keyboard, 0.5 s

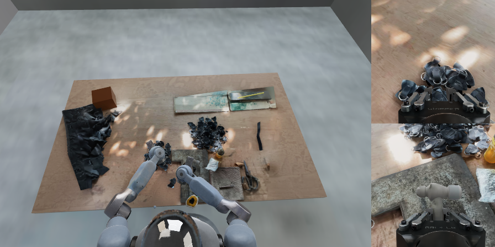R 41 1349 417, 17 89 43, 93 0 -36, 18. L -238 1337 533, -22 87 44, 83 -7 56, 28. Camera 1414, 0 87 50, 100 0 0

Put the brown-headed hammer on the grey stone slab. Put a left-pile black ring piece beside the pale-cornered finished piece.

R> x18 L> a11 f28 w20 q8 l1
